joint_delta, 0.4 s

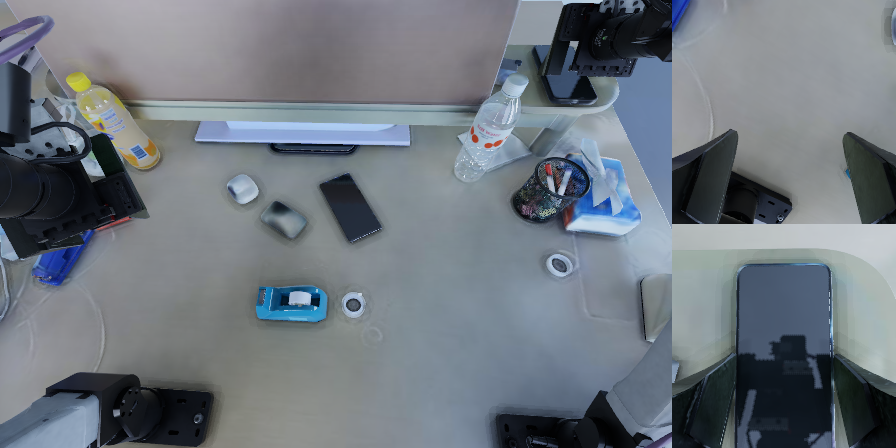R joints -7 128 115 -25 -5 -4, 601 -373 160, 79 -1 -61, -2 -100 -1, 77. L joints 1 64 63 -61 -14 -25, 234 343 185, 44 26 -86, 50 -87 0, 87. Camera 55 5 554, 46 6 -89, 6 -100 -3

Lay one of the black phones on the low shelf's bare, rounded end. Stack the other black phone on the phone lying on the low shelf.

R502499495519499497488
